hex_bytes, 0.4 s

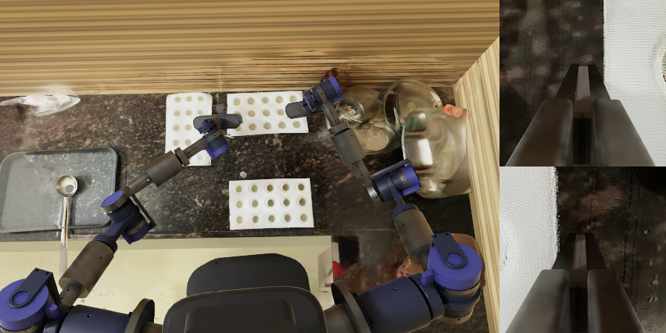R 212 1286 686, 13 92 36, 98 -18 10, 0. L -106 1301 671, 11 84 53, 99 -13 -1, 0. Camera 1323, -1 94 34, 100 1 0

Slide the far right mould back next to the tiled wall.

7E486783D800800800FFF7EC78C816800800800FFF
